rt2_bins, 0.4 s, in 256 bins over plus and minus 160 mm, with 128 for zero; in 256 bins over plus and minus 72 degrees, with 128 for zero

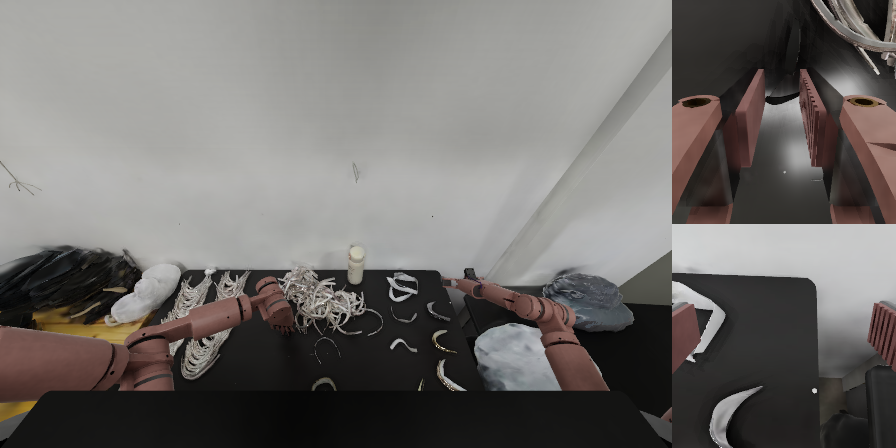R 573 -446 159, 73 2 -68, 3 -100 1, 81. L 429 182 28, 7 0 -100, -13 -99 -1, 19. Base. Camera 56 0 884, 75 0 -66, 0 -100 0

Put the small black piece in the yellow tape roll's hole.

0 128 128 128 128 128 128 0 133 124 192 128 130 104 255 128 128 128
